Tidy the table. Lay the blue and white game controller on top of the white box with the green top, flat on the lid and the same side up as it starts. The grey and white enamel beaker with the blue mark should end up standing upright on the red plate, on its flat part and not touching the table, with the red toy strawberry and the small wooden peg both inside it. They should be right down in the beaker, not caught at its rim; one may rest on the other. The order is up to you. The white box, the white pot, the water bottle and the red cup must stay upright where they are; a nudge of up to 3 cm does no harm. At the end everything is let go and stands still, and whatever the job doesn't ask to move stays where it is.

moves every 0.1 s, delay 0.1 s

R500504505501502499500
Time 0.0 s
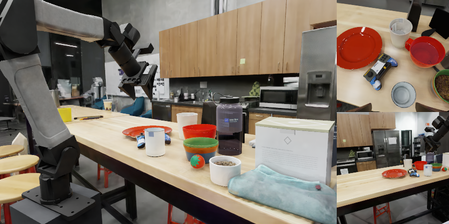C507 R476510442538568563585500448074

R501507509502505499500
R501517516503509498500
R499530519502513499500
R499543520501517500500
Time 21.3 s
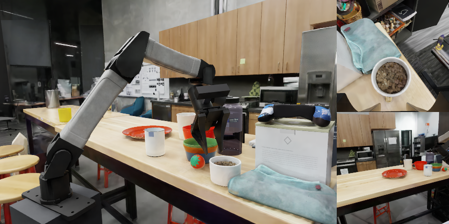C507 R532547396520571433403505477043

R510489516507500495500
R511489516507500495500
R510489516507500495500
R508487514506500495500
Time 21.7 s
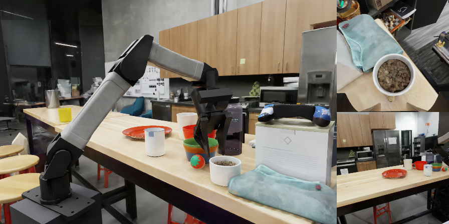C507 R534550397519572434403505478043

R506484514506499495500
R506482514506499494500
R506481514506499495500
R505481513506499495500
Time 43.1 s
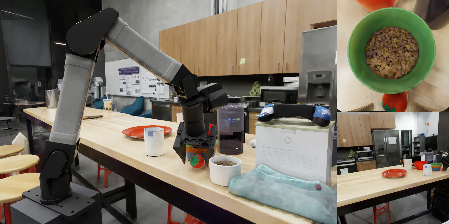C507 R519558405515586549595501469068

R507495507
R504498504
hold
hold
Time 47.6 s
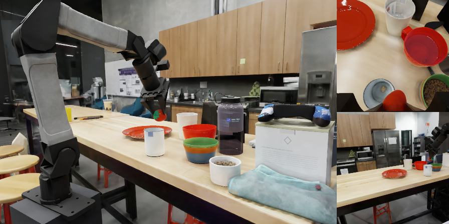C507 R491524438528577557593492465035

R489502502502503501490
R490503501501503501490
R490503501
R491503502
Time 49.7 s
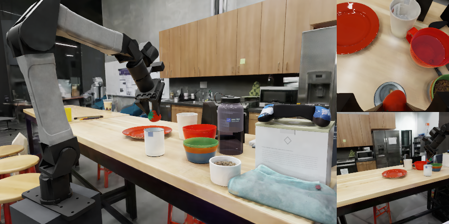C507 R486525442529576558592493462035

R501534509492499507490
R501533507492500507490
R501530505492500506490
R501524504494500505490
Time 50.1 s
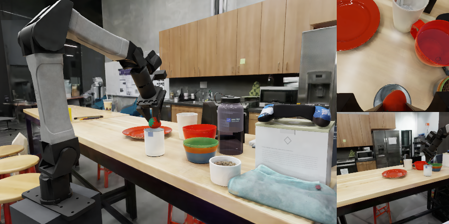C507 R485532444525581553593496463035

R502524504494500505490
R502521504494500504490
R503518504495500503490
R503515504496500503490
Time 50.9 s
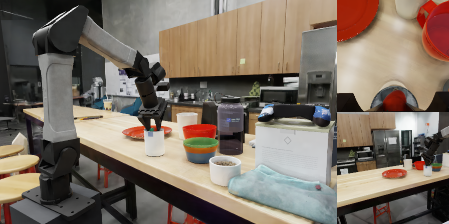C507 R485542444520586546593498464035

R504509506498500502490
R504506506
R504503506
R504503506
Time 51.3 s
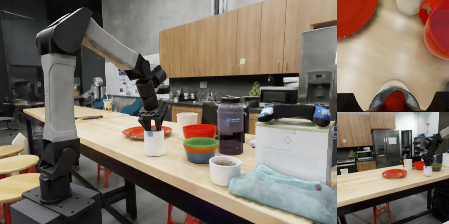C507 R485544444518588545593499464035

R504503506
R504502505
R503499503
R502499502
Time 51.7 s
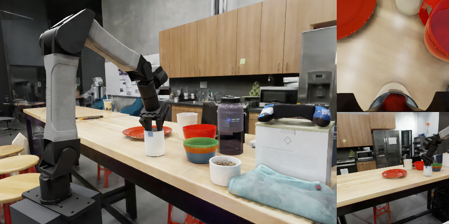C507 R486545445518588544593499463034

R501498501
hold
hold
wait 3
R500500499499500500514
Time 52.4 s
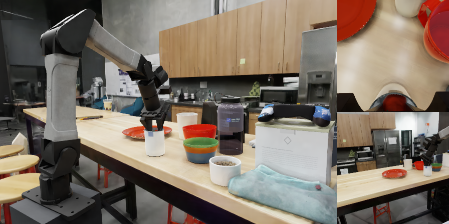C507 R486545446518588544593499463034

R500500499499500500505
hold
R499502499
R499502499
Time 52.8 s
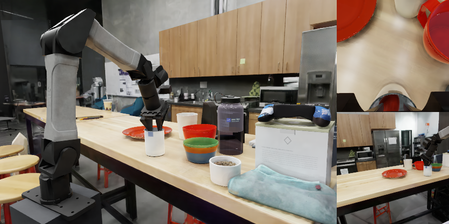C507 R486544446519588544593499463036

R499502499
hold
hold
R499496499501499499500
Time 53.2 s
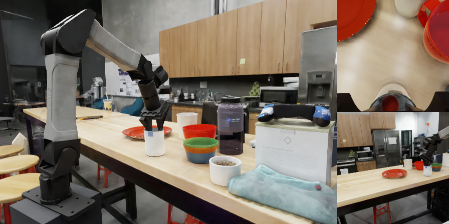C507 R486544446518588544593499463039

R499491500503499498500
R499481500505499497500
R499471500507500495500
R499458498511500492500
R499449496514501490500
R498449490516502490500
R498455484516504491500
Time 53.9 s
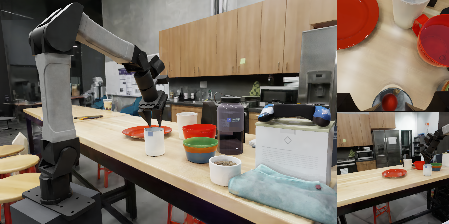C507 R486533446524582552593496463039

R500475476515505492500
R503491471514506494500
R503502471511505497500
R501509480508503498493
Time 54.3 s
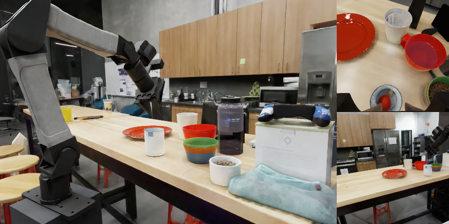C507 R488524440536569563590492457039

R501510489507501499493
R500511492506500499500
R499510492505500499500
R499508493505500499500
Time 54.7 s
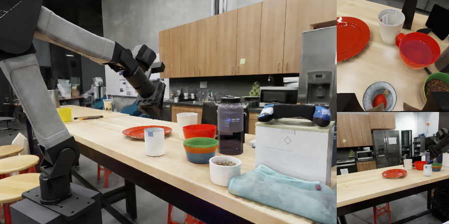C507 R490527437540564566589493454032

R499507493505500499500
R500507493505501499500
R499507493504500499500
R497504494503500500500
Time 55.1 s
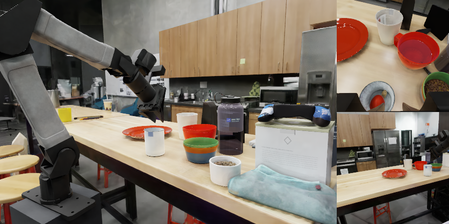C507 R491530437541561568588493453030

R497501494
R497499495
R497499495
R497499495
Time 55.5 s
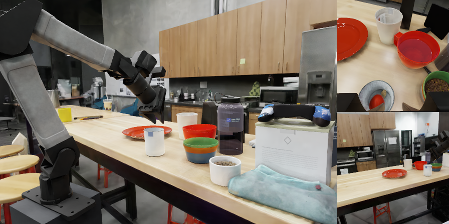C507 R491531436541561568588493453030

R497499495
R498499497
R498500499
hold
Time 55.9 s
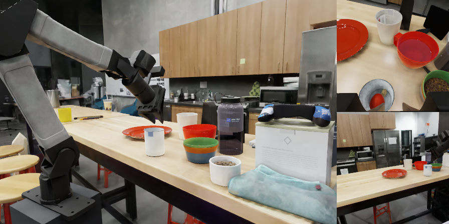C507 R490530435541559569588494453030

hold
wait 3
R503504503499500501500
R505508507497500502500
R507517511495499505500
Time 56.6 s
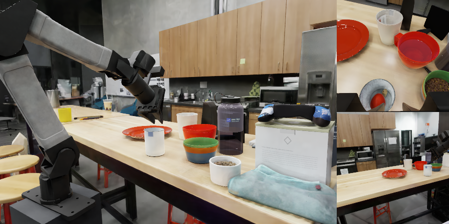C507 R490531435541559569588494453030

R509522515494499506500
R510517517495498505500
R509504516498498502500
R508500515499498501500
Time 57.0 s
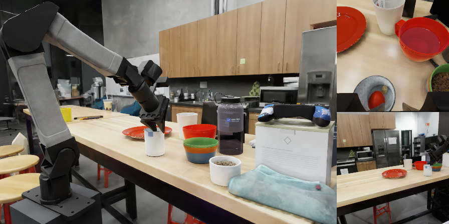C507 R491540437536567565589498454030

R507500515499498501500
R507503514
R506504513498498501500
R506504513498498501500
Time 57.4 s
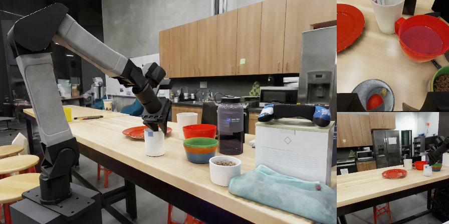C507 R493541438534569564589499454030

R506504513
R505505513498498501500
R504504512498498501500
R503502511
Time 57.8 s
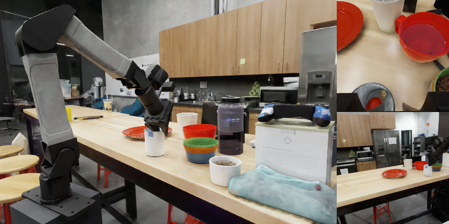C507 R494544439533571563589500454030

R502500510
R502499509
R502499509
R502499509
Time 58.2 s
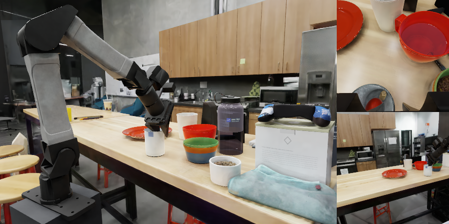C507 R494544440532571563589500454030

R502499507
R501498504
R501499501
hold
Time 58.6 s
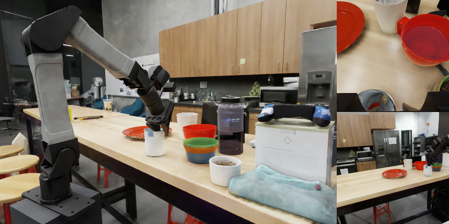C507 R494544442531571563590500456030

hold
hold
R501500500499500500470
R501500500499500500470
R501500500500500499484
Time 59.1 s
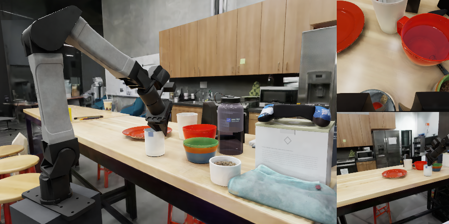C507 R494544442531572562590500455011

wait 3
R500495500501500499496
R500490500503500497496
R500478501505500495496
R500466501508500492496
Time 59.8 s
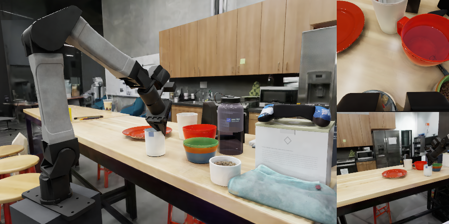C507 R494543442532571562589499455005

R496455508508500493496
R493450515506499495496
R492452525504499497496
R494451531505501498496
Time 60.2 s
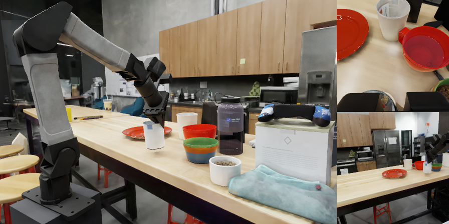C507 R493535445534569564590496457005

R494460536505502499496
R492475538503503501496
R490488539501503503496
R489492539500503504496
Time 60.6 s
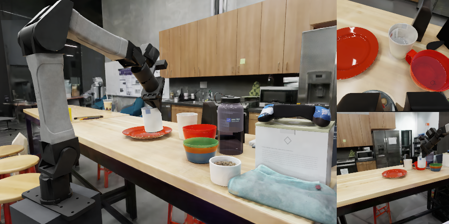C507 R490523457534566567591494459005

R491491540501503503496
R492489541502504502496
R492490542502504502496
R491492542502504502496
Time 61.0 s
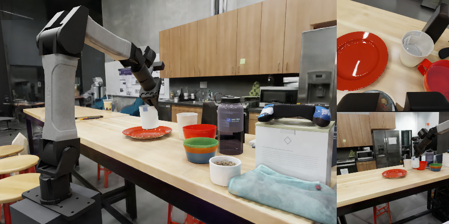C507 R486523471532568566592495460005

R491495541502503503496
R491496541501503503496
R491497541501503503496
R490497542502503502496
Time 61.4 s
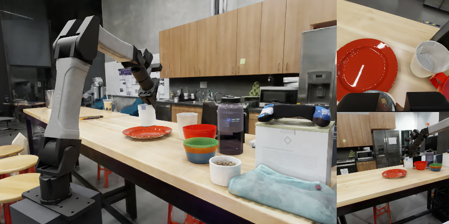C507 R483524485531569565592496460005

R490499542502503502496
R491501542502503502496
R493505541502503503496
R494509540501503503496
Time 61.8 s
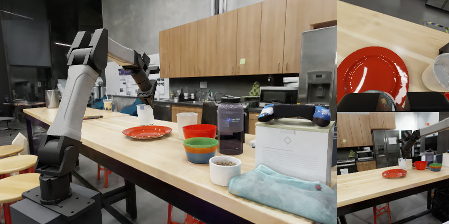C507 R479525500531570565592496460005

R496515537501503503496
R498518534501502502496
R498513521501502502496
R500512517501502502496
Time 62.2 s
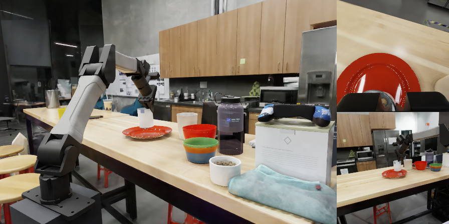C507 R478532511530571564592497460005

R501509516502502502496
R501508518502502502496
R499508512501502502496
R499509509
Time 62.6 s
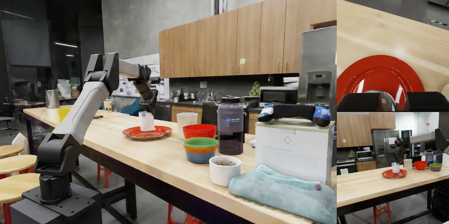C507 R479537516530571564591497460005

R499507507
R500505508
R501503508502501502496
R501503508502501502496
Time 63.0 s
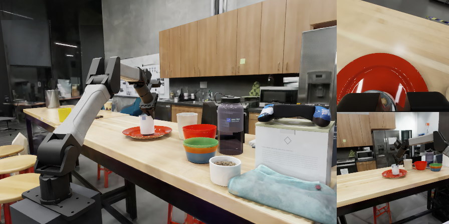C507 R479541517530572562591497459005

R501503508502501502496
R501504507
R501504505
R500504503
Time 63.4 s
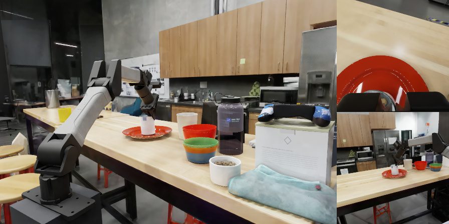C507 R479542519530571563591497459005

R500504502
R500504502
R500504502
R499504501
